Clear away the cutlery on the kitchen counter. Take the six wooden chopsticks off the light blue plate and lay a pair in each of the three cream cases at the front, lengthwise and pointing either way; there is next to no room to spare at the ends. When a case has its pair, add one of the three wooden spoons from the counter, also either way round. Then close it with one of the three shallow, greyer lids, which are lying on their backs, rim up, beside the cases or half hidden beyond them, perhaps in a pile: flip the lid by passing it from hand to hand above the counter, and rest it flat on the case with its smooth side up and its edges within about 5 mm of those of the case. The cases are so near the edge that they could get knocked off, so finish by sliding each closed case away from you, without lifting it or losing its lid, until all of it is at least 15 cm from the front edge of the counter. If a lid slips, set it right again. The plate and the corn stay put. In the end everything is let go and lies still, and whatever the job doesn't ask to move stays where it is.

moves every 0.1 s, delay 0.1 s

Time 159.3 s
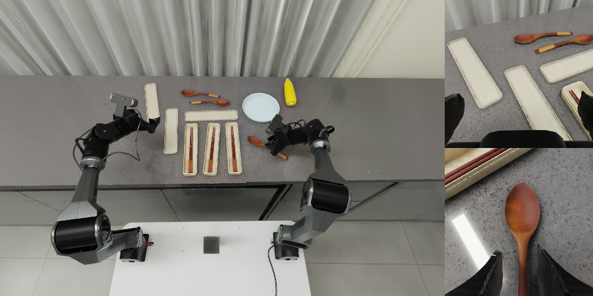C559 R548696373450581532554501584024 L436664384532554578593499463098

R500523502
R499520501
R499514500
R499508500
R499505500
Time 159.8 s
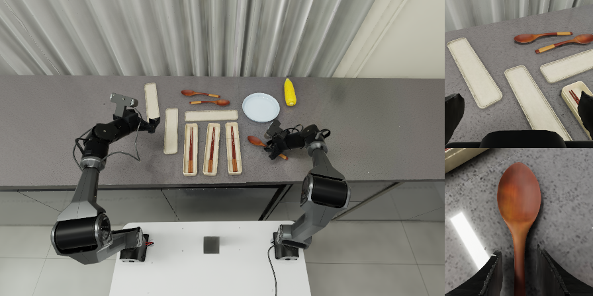C559 R549702374451581532555500584024 L436664384532554578593499463098

R499504500
R499504499
R499504499
R499503499
R499502500500500500491
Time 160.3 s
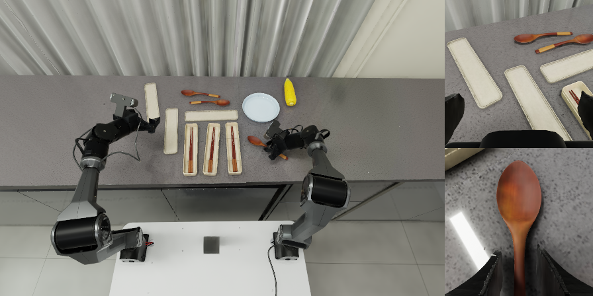C559 R549703374451581532555500584024 L436664384532554578593499463098

R500501500500500500491
R500500500500500500495
hold
hold
hold
R500500500500500500493
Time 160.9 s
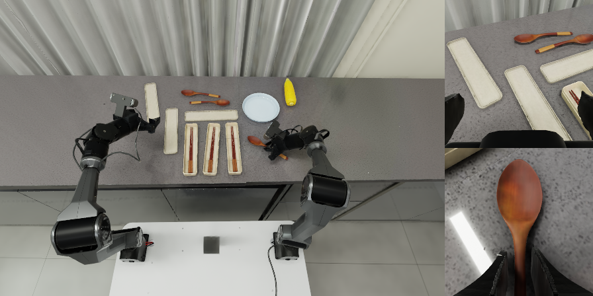C559 R548703374451581532555500584016 L436664384532554578593499463098

R500500500500500500493
hold
hold
hold
hold
R500500500500500500491
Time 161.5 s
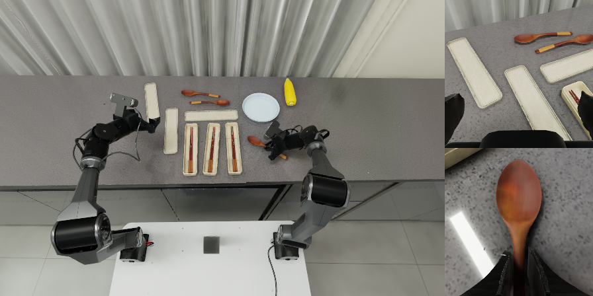C559 R548703374451581532555500584010 L436664384532554578593499463098

R500500500500500500491
R500500500500500500491
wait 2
R501488500
R501476500
R501468500
R501464499
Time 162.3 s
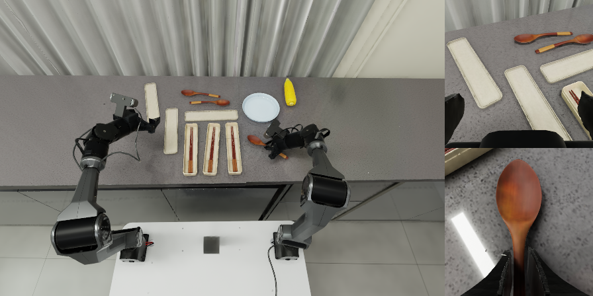C559 R548699374450581532555501584010 L436664384532554578593499463098

R502474498
R502485498
R503492499
R503493500
R503493501
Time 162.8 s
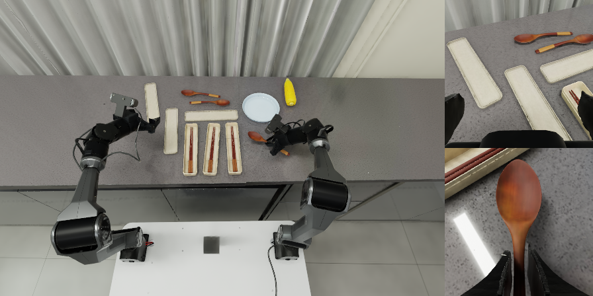C559 R548695374450581531554501584010 L436664384532554578593499463098

R503493501
R503495501
R502497500
hold
hold
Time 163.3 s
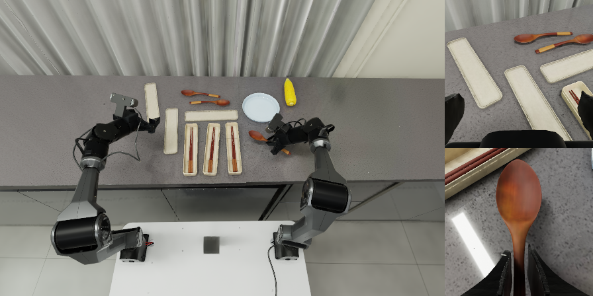C559 R549693374451581532554500584010 L436664384532554578593499463098

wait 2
R496489496501504498491
R491478491502507495491
R485477486498515492491
R481483485494522490491
R482491490492529491491
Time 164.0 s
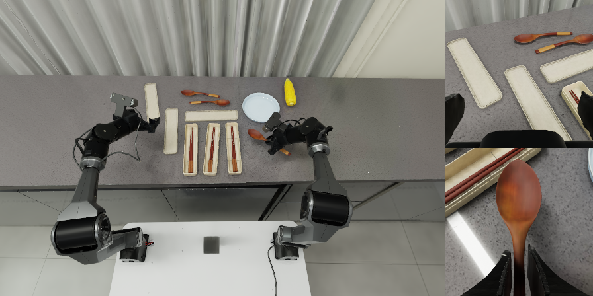C559 R544686369461585534564498577010 L436664384532554578593499463098

R486496496494532491491
R486497505500533493491
R486497511504534494491
R481496518509533496492
R477495521512531498491
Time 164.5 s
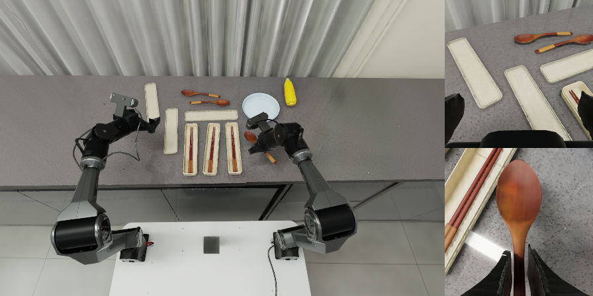C559 R536686365486592538590496542010 L436664384532554578593499463098

R469495525516528501491
R462498528518525504491
R455509528518519504491
R451518527516515504492
R461524523513508501491
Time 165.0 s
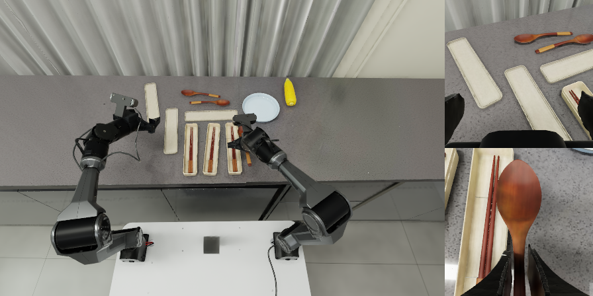C559 R523688369500586551600496508010 L436664384532554578593499463098

R473526519510502499491
R486515515508497497491
R493506512507495497491
R495499510506494497491
R496498509506494497491
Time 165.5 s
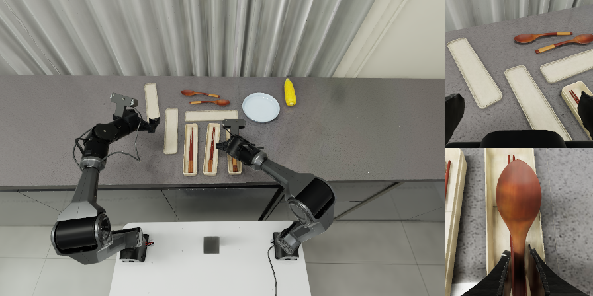C559 R516696372503584554600498497010 L436664384532554578593499463098

R496498509506493496492
R497498509506493496492
R497498508505494496492
R499498506504496497492
R500498503502498498492
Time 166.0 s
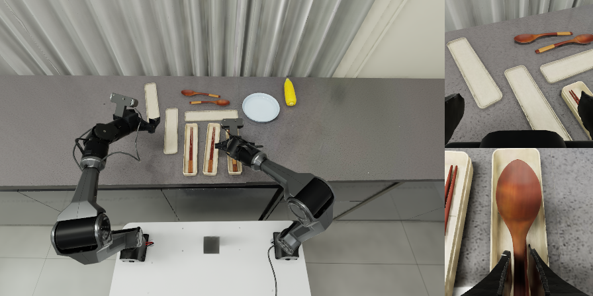C559 R515696374502582557600497501010 L436664384532554578593499463098

hold
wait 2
R500505500
R500510500
R500515500
R499516500501501501491
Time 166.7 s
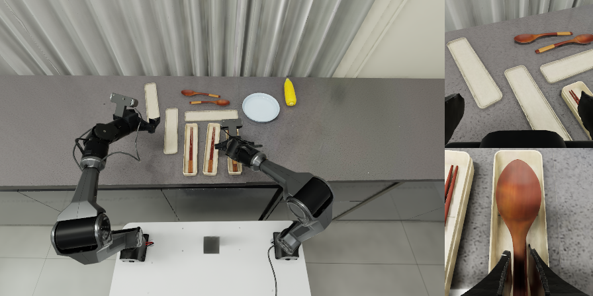C559 R515698374503581559600495503010 L436664384532554578593499463098

R499510500
R500505500
hold
hold
hold
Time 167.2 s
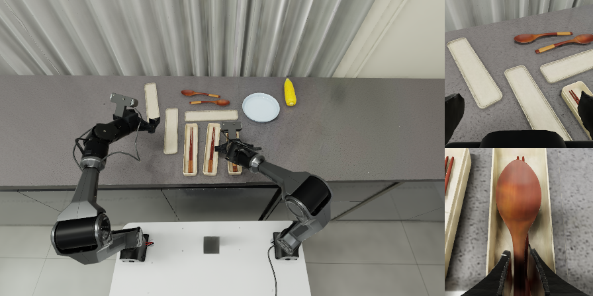C559 R515701374502580560600495503010 L436664384532554578593499463098

hold
R501500500500501500514 L510497514501506504500
R500500500500500500507 L519494528502512507500
R501486500 L535492545505521512500
R501473500 L546494554506527515500
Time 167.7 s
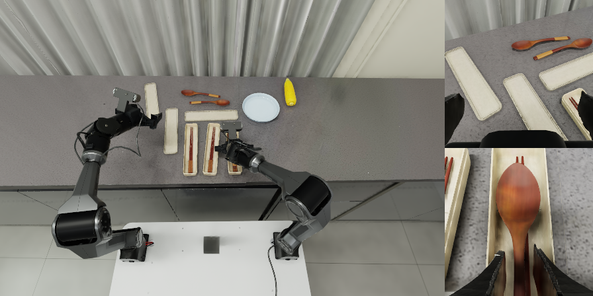C559 R515701374502580559600495502017 L441662392536554576589505454098

R522468499497499500500 L555499556508530516500
R544469497493499501500 L559503554509531516500
R558478494490496502500 L563510547510530516460
R560484491489493504500 L566513542511530515460
R552487490492490506500 L568517534511529514460
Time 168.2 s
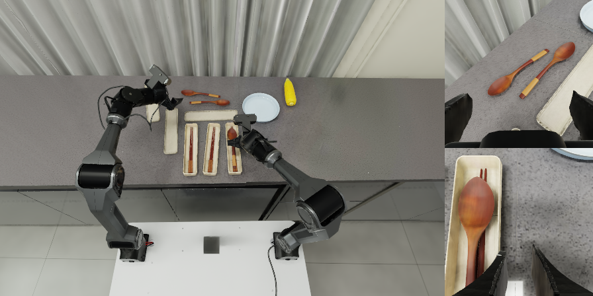C559 R532691374501585552600496505017 L464667416554556563559528425064

R545488489495488508500 L569519528512529513462
R538485492502486510500 L568522519513528512474
R533481495507485511500 L566523513513527511490
R531475500513486511500 L549520508510521508500
R529470504518487510500 L533515505508514505500
